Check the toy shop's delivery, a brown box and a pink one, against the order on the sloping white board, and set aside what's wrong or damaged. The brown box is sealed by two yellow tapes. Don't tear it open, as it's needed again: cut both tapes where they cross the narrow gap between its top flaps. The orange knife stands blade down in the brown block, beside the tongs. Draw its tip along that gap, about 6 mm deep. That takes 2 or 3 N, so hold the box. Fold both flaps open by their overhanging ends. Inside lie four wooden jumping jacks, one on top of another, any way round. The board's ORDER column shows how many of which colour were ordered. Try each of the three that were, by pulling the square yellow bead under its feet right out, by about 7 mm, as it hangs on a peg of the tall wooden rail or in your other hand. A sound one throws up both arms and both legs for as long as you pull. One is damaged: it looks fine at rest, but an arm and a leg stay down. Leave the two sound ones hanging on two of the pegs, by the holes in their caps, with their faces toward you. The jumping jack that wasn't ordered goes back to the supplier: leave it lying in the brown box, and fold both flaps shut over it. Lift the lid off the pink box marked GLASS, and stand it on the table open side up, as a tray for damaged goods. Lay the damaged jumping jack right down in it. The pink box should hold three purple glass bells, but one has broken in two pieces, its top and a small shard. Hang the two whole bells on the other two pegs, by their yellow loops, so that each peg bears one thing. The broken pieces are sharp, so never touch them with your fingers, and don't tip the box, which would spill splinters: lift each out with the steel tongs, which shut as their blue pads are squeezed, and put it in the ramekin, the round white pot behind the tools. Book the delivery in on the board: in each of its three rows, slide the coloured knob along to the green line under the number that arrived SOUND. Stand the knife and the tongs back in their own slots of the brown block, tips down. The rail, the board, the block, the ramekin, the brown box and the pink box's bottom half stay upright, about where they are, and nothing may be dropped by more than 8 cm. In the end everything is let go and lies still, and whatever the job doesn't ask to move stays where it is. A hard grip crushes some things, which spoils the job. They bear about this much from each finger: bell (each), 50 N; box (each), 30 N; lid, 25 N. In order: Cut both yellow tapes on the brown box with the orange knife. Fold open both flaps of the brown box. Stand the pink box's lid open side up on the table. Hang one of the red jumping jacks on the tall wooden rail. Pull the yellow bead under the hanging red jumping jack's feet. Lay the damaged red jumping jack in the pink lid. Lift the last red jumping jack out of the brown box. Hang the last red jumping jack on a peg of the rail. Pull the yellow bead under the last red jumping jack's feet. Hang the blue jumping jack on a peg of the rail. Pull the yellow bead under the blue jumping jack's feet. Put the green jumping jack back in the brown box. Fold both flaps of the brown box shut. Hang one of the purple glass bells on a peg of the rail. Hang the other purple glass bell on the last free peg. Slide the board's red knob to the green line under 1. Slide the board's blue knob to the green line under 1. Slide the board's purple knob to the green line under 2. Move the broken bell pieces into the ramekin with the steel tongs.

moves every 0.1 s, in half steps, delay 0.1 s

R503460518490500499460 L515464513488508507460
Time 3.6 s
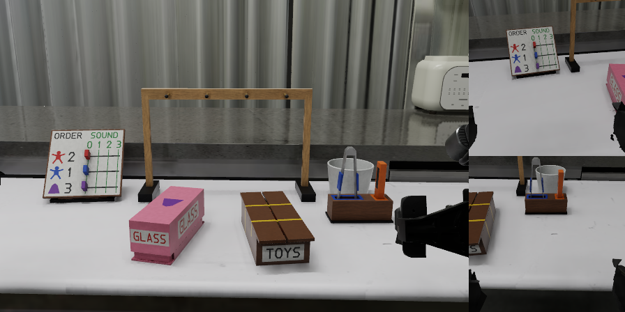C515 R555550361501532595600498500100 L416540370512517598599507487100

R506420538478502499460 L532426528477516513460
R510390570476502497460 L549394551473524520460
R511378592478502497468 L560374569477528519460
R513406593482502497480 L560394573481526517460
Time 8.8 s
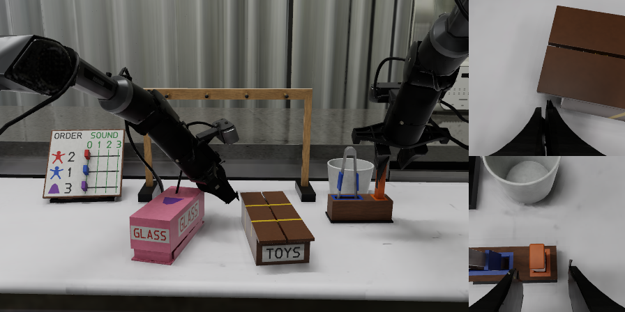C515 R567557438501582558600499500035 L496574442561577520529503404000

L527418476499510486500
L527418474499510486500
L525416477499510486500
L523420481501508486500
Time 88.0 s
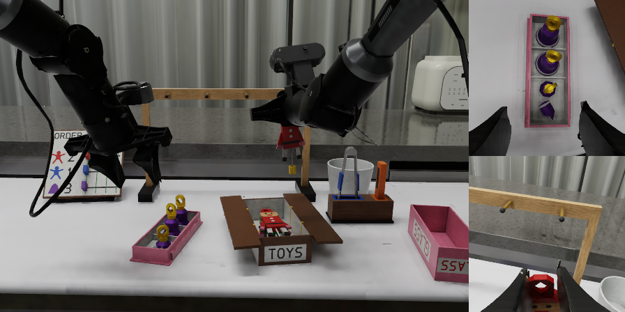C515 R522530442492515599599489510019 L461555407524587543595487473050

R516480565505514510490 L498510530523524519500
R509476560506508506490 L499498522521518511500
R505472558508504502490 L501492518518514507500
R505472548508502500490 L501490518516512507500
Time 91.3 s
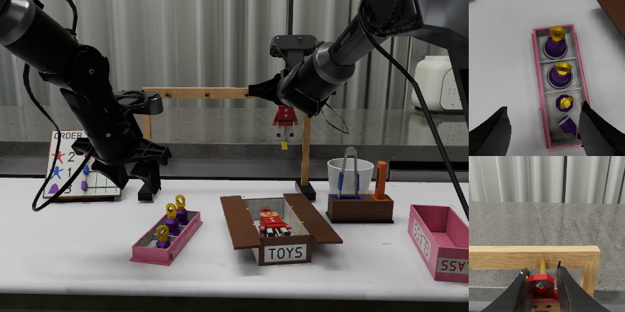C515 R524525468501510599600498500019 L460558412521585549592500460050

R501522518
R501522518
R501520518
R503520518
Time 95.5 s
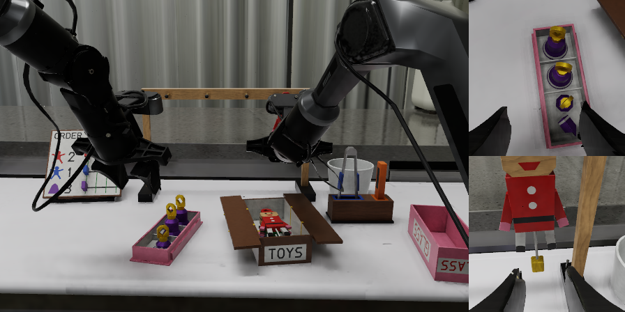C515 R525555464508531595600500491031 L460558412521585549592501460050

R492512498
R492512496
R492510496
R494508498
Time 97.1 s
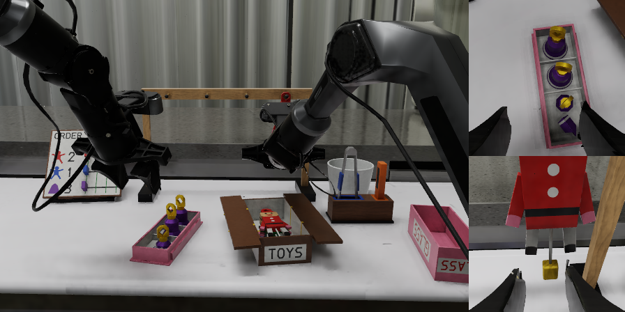C515 R522561470507532594600498493031 L460558412521585549592501460050

R513498521
R513498521
R513496517
R513496511
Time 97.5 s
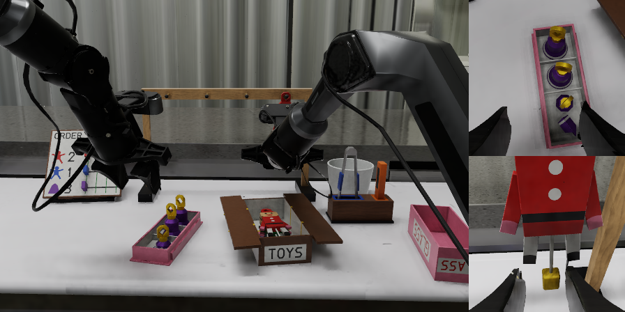C515 R523562472508533594600498492031 L460558412521585549592501460050

R510492507
R510490505
R510490505
R510490503
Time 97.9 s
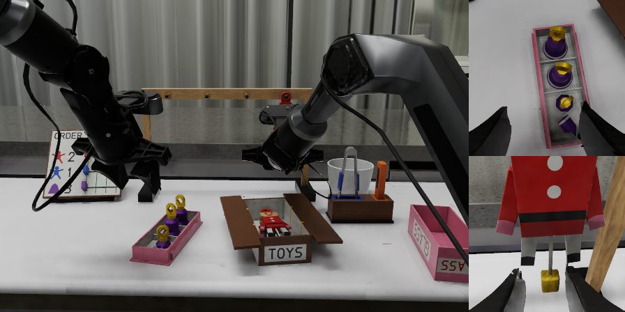C515 R523562473509533594600498491031 L460558412521585549592501460050

R508490504
R504492502
R502492502
R500494500
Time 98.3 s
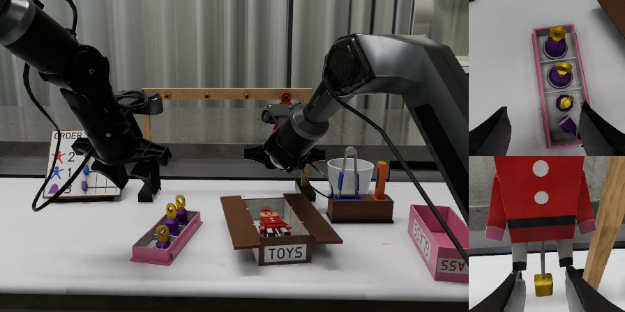C515 R524562473509533594600499490031 L460558412521585549592501460050

R500494500
R500496500
R500496500
R500496500
R500496500
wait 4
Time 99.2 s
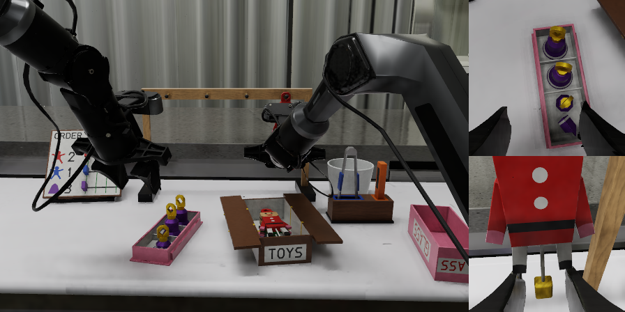C515 R524561473509532594600499490031 L460558412521585549592501460050

R500500500500500500492
R500500500500500500492
R500500500500500500485
R500500500500500500486
R500500500500500500489
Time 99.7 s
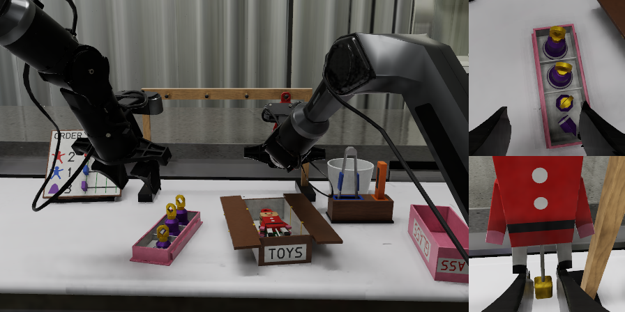C515 R524561473509532594600499490015 L460558412521585549592501460050

R500500500500500500492
R500500500500500500492
R500500500500500500495
hold
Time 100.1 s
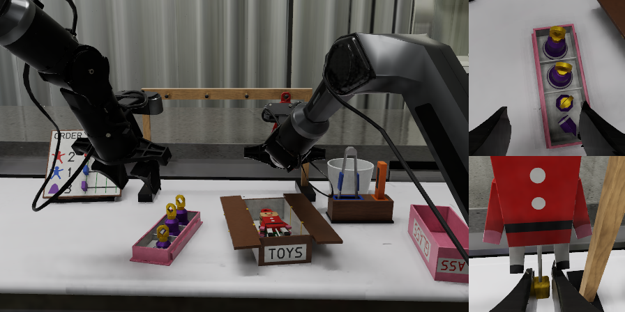C515 R524561473509532594600499490011 L460558412521585549592501460050

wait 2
R500506500
R500512500
R500516500
R500520500
R500526500
R502530500
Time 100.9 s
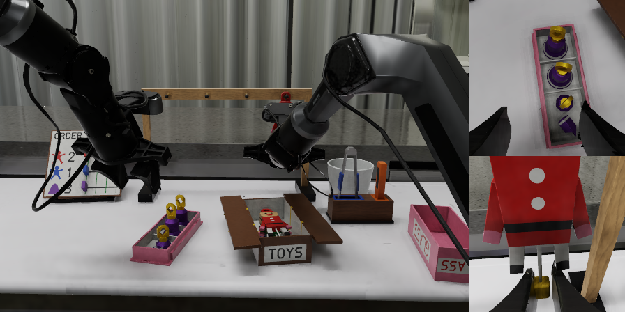C515 R524561474509532594600501491011 L460558412521585549592501460050

R502528500
R502526498
R502524498
R502522498
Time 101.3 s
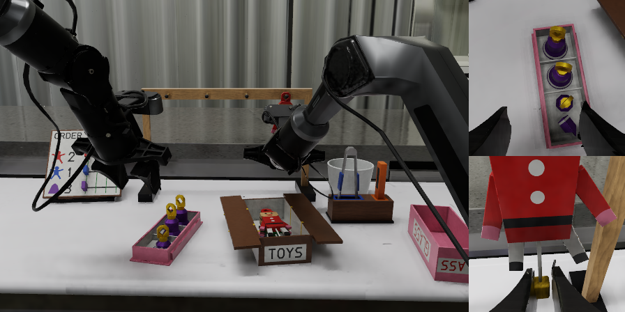C515 R524562474509531595600501491011 L460558412521585549592501460050

R502524498
R502524498
R502520498
R500514498
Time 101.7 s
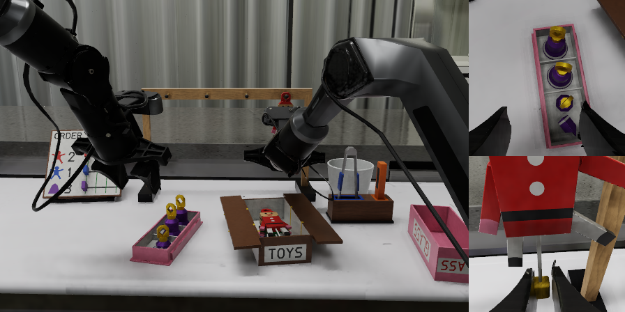C515 R524563474509531595600500490011 L460558412521585549592501460050

R500512498
R500512498
R498510498
R498510498
R498510498
R498510498
R498508498
R498508498
R498508498
R498508498
R498508498
R498506498
R500506498
R500506498
R500506498
R500506498
R500506498
R500506498
R500504500
R500504500
R500504500
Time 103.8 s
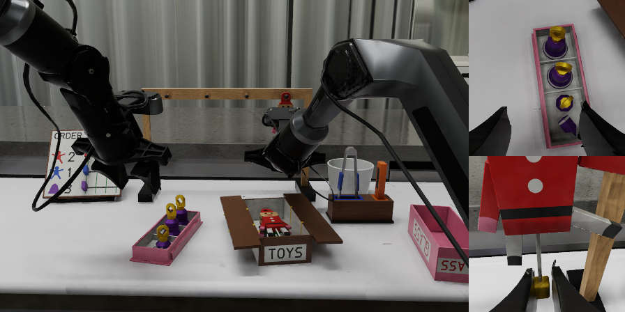C515 R524563474510531595599500490011 L460558412521585549592501460050

R498492498
R498478498
R498480498500498498520
R498482500500498500520
R498478502502500500513
R502454508510502501500
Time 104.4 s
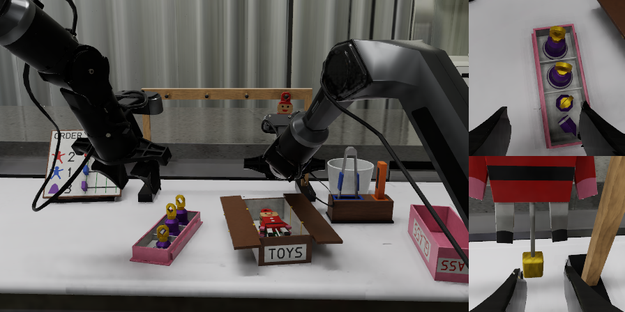C515 R523569472508538592600499492030 L460558412521585549592501460050

R505438512514504501500
R505434512516504501500
R499430484516502501500
R493428454514502501500
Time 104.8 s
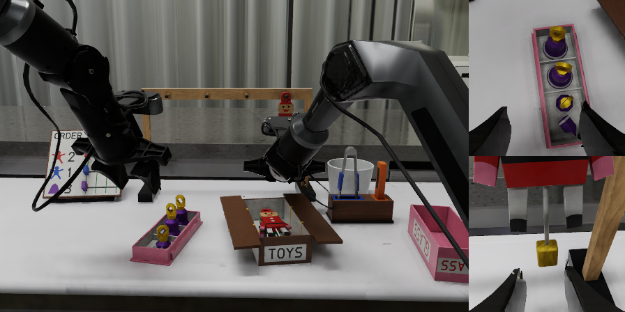C515 R524567472509537593600499491030 L460558412521585549592501460050

R493424444520500499510
R491422448524498497510
R496410466534496496506
R503398478540496496500
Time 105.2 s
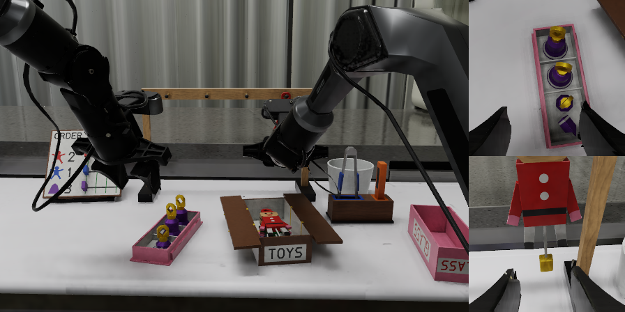C515 R523556464509528596600499491039 L460558412521585549592501460050

R505394486544496498500
R507396488546496497500
R505398486546494499500
R505400486546492499500
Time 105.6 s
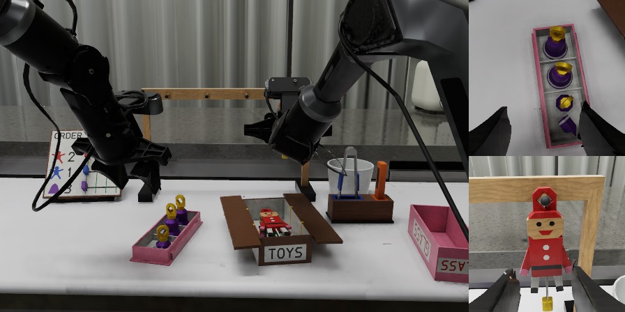C515 R523541462506508600600499494039 L460558412521585549592501460050

R507430490534494500500
R510458495520498501500
R508482498510500501500
R508492500506502500500
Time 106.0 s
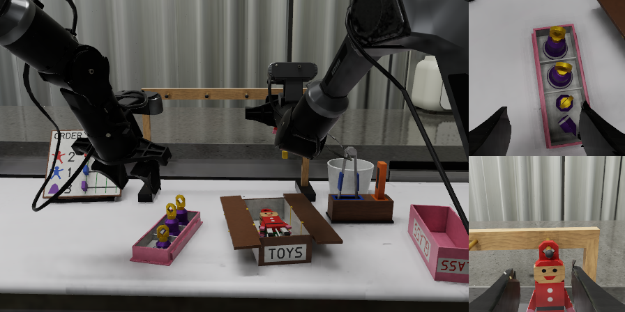C515 R522531461502493600600500498039 L460558412521585549592501460050

R508492500506502500500
R510492499506502500500
R508494500
R506496500
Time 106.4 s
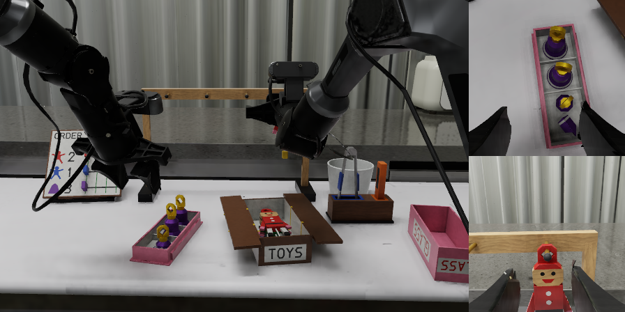C515 R523530461502491600600500498039 L460558412521585549592500460050

hold
hold
hold
hold
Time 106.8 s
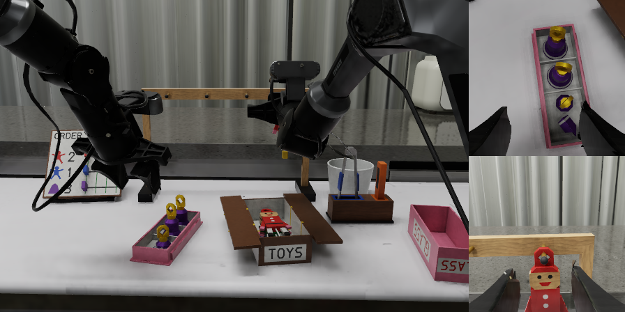C515 R524529461503490600600500497039 L460558412521585549592500460050

R501502514
R502502530
R500502528
R498504532498498498500
R496504530
R496504532
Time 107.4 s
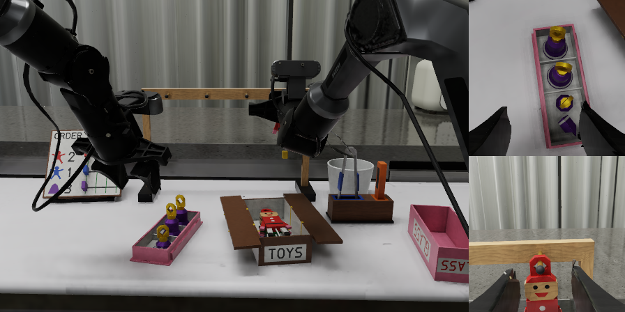C515 R524529465503489599600500497039 L460558412521585549592500460050

R497504524
R497502520496496498500
R497502520
R495500522
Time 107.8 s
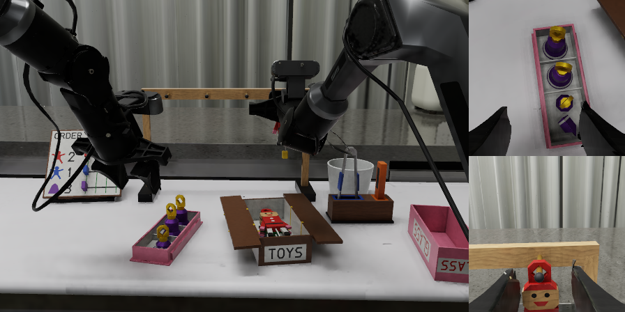C515 R525529468502490599600500498039 L460558412521585549592500460050

R495500522
R495500522
R497500516
R499500510
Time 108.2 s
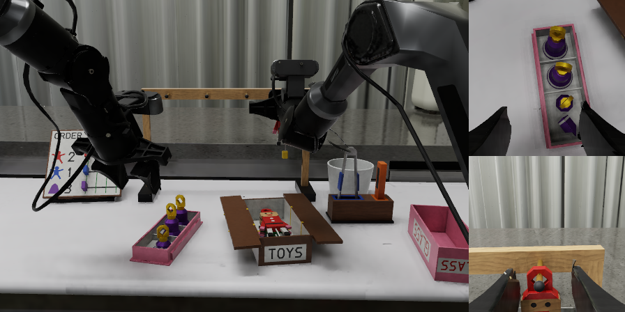C515 R524529471501490600600500499039 L460558412521585549592500460050

R498498506
R496498506
R496498506
R496498504
R496498504
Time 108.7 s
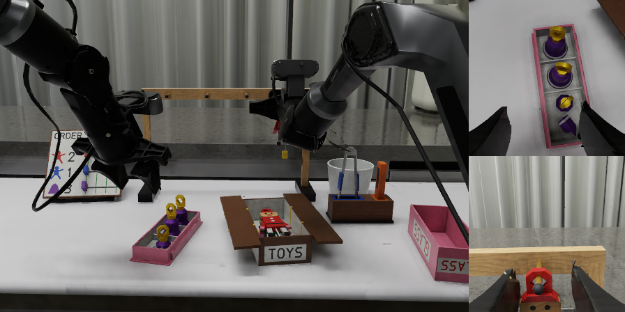C515 R524529472501491600600500499039 L460558412521585549592500460050

hold
hold
hold
hold
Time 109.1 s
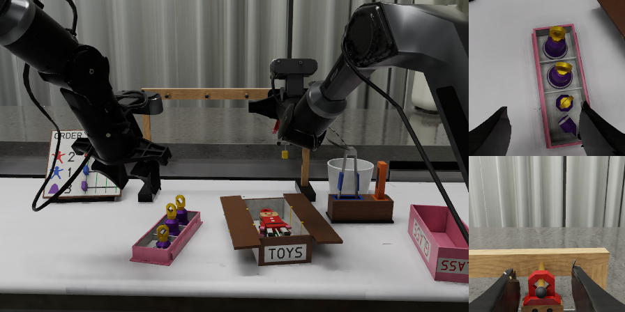C515 R524529472501491600600499499039 L460558412521585549592500460050

hold
R500500498502500500492
R500500498502500500492
R500500498500500500485
R500498498502500500485
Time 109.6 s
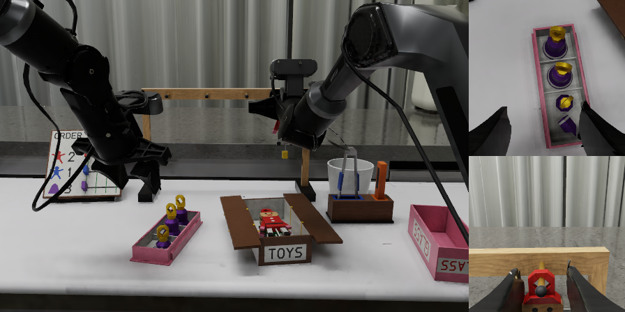C515 R524529472501491600600499499030 L460558412521585549592500460050

R500498500502500500485
R500498498502500500487
R500500498500500500488
R500500500500500500492
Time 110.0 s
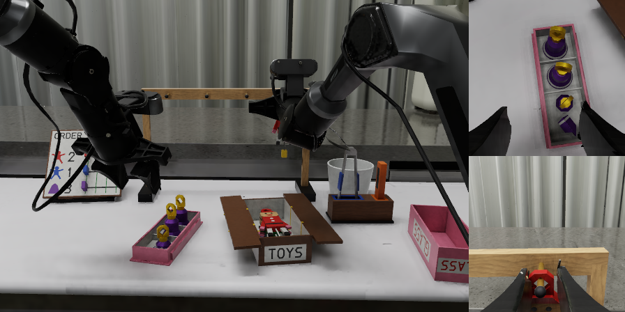C515 R524529472501491600600499499019 L460558412521585549592500460050

R500500500500500500492
R500500500500500500492
hold
R498496494498500500490
R495492490496498502490
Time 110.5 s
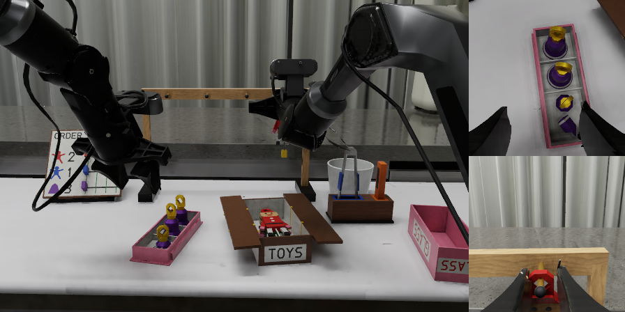C515 R524529472501491600600499499019 L460558412521585549592500460050

R495494484
R497494480
R497494480
R497496480
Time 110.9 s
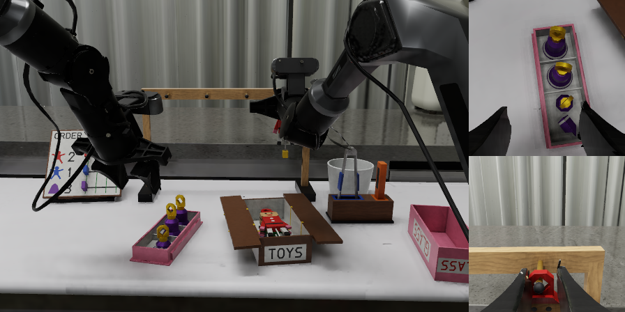C515 R524529470500492600600499499019 L460558412521585549592500460050

R497496478
R499496478
R499496478
R499496480
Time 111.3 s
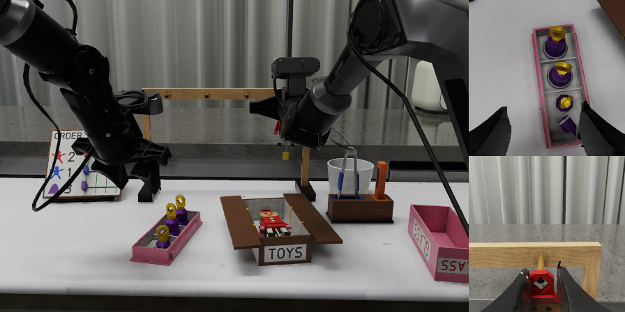C515 R524529467500493600600499500019 L460558412521585549592500460050

R497492484
R495490490
R498490494
R498492496
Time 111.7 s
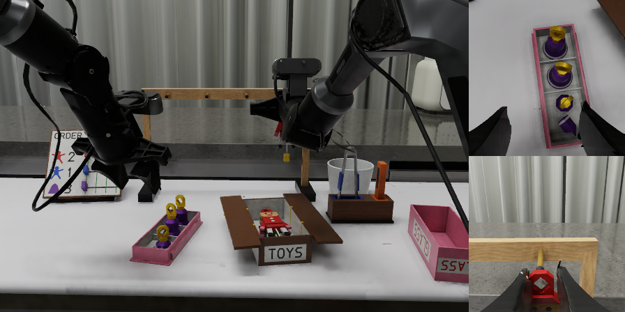C515 R524529466500493600600499500019 L460558412521585549592500460050

R498492496
R498492496
R498494496
R498496498
hold
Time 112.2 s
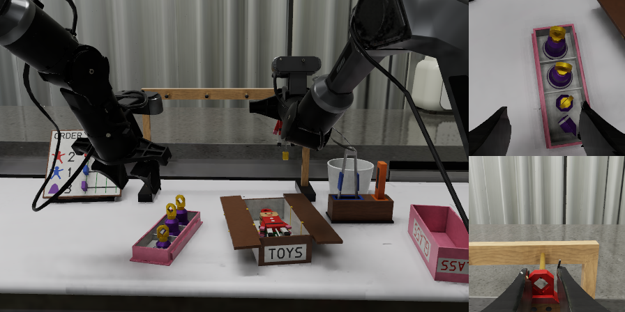C515 R524528465500492600600499500019 L460558412521585549592500460050

hold
hold
hold
R502502470498500500490
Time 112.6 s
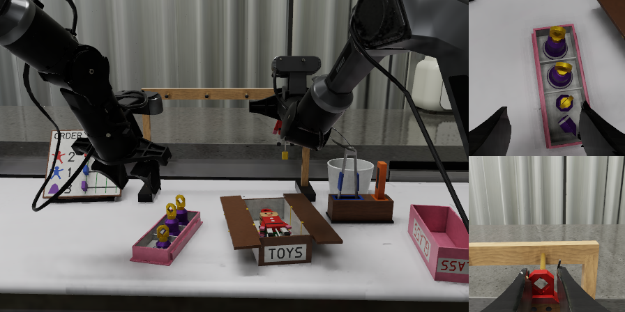C515 R524528465500492600600500500019 L460558412521585549592500460050

R507504440496500498490
R508502419
R505500442
R515502443490498499490
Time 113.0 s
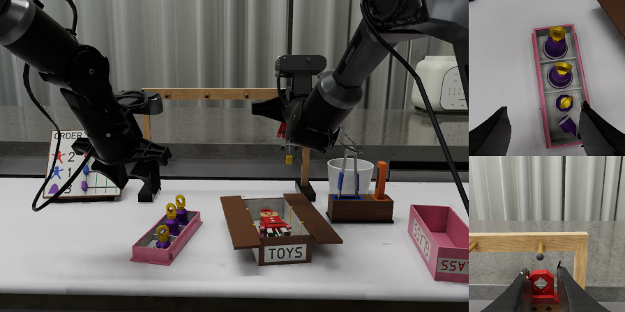C515 R525528454500494600600499500019 L460558412521585549592500460050

R525508439480496497490
R532514430474494497490
R540522432464492498490
R551530435458492498490
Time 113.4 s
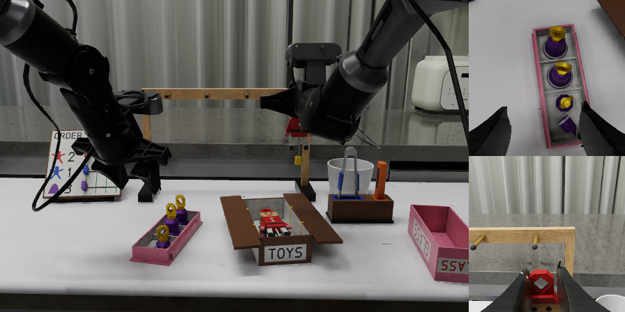C515 R528525444498501600600500502019 L460558412521585549592500460050

R543532452462494498490
R552538459462496498490
R564542464460500498490
R568544466458502498490
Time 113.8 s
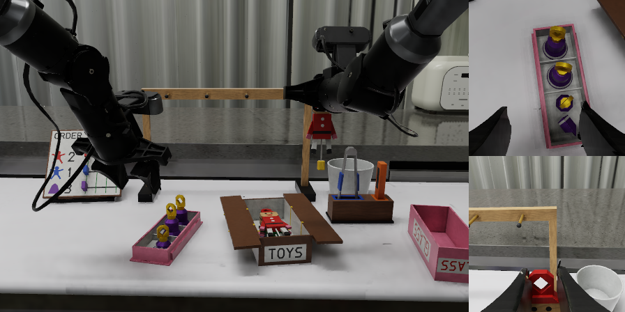C515 R538525434495520598600502504019 L460558412521585549592500460050

R575544474458506498490
R579548480456508498490
R577546484458508498490
R579540488458510498490
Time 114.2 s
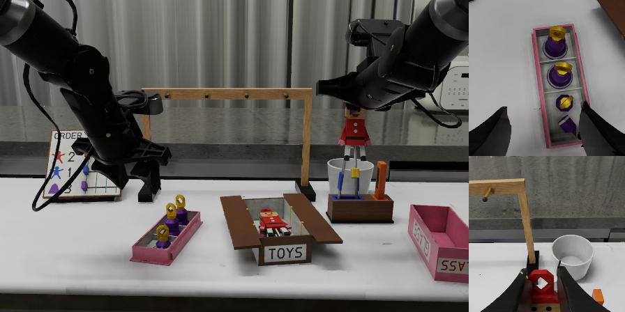C515 R549527429499536593600503500019 L460558412521585549592500460050

R583536487458510500490
R574536490460510502490
R576542490458512502490
R579548488454514503490
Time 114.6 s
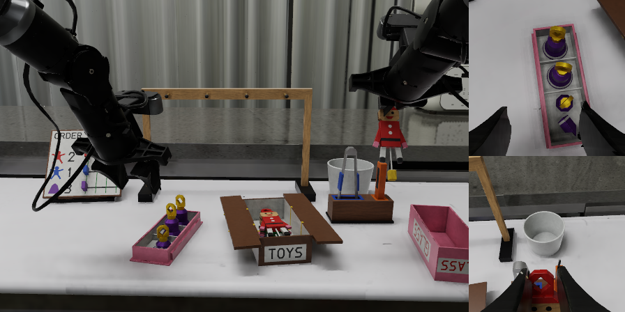C515 R561528426504551586600502495019 L460558412521585549592500460050

R566548490458512504490
R565564488452512507490
R565578488446510507490
R561592489440510509490
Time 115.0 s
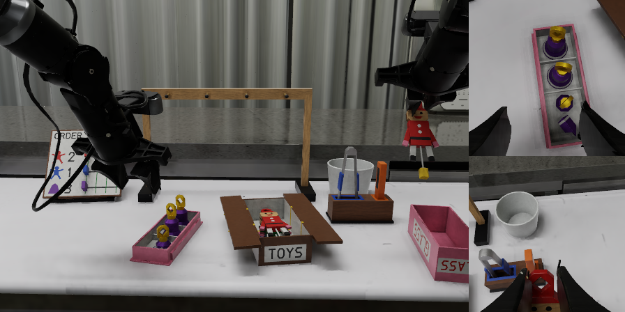C515 R572529424509565576599501488019 L460558412521585549592500460050

R553602487439510511490
R539608486437506512490
R527612484435504512490
R515614483435500512490
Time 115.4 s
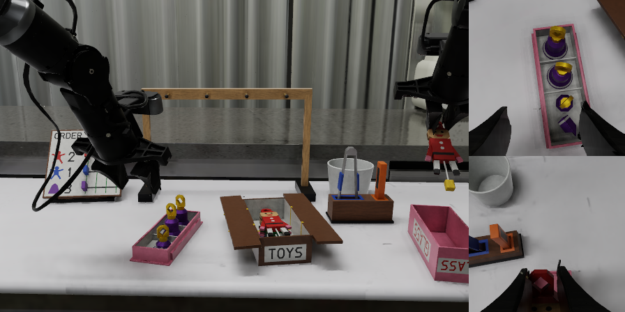C515 R580538423510582557599499484019 L460558412521585549592500460050

R505608480437500512490
R501588478449500511490
R499578476457500510490
R495570476462500510490
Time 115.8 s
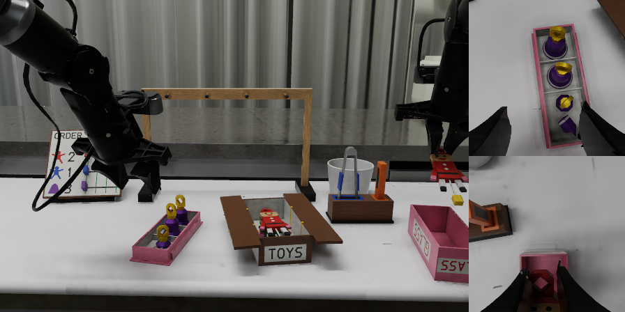C515 R582549424508593537599498484019 L460558412521585549592500460050

R495568476464500510490
R493566474466500508490
R492560472468500508490
R492556470470500508490
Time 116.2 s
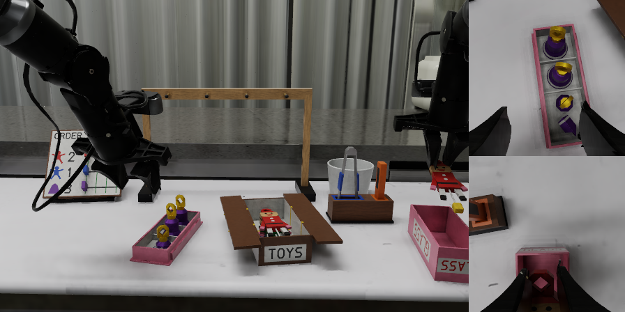C515 R583555424507595529599498484019 L460558412521585549592500460050

R492552470470500508490
R492552470470500508490
R490550468470500508490
R490544468472500508490
